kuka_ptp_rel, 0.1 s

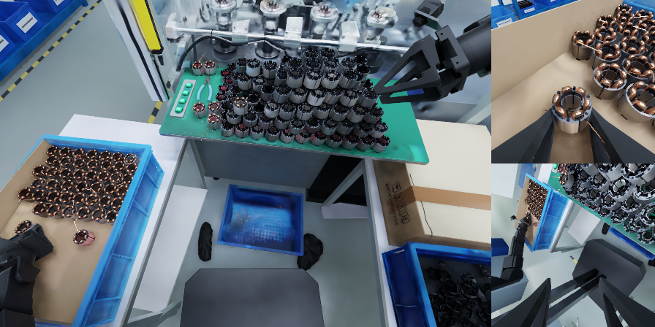R joints -48 60 45 -108 -115 -17 71, 503 -207 460, 2 73 -68, 33 -65 -68, 51. L joints -17 -16 41 74 21 -11 -11, 349 595 130, 72 50 -48, 57 -82 1, 35. Torso joints 20. Base. Camera 218 27 717, 50 0 -87, 0 -100 0

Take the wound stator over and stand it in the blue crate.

R: GRIP(52.7)
L: GRIP(49.5)
